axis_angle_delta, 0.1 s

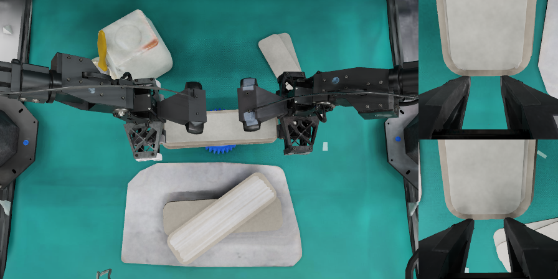R 32 -145 71, 0 12 -99, 100 5 1, 25. L 20 111 70, 0 -13 -99, -100 -5 1, 25. Camera -153 3 811, 20 0 -98, 1 -100 0

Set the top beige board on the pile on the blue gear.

right position: -0.3 0.7 -0.1; rotation: 0.95 0.30 -0.08 1.7; gripper: 2.4
left position: 0.2 -0.6 -0.5; rotation: -1.00 0.05 -0.02 1.2; gripper: 2.4
